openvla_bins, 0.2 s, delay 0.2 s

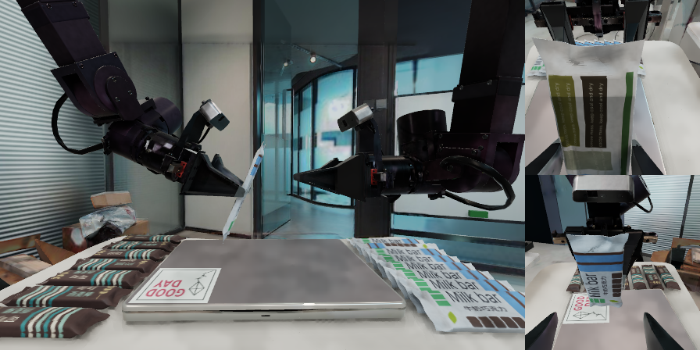R 64 4 352, -100 2 0, 0 -2 100, 62. L -34 21 350, 91 41 -1, -3 5 -100, 50. Camera 181, 0 -100 -5

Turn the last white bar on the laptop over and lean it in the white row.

128 129 127 127 128 127 179 129 119 129 127 127 110 19
